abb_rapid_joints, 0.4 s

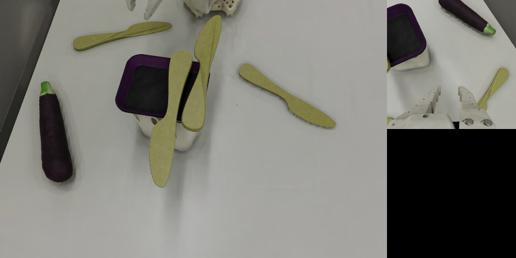R joints 39 -44 25 82 -85, 128 -110 144, 37 -29 -88, -60 -80 2, 21. Camera 479 -40 495, -43 0 -90, 2 100 -1
MoveAbsJ [38.5,-44.4,24.9,81.7,-85.5], vmax, fine, tool0;
g_MoveTo 20.7;

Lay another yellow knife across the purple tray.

MoveAbsJ [57.2,-54.0,52.9,64.8,-90.1], vmax, fine, tool0;
g_MoveTo 29.5;
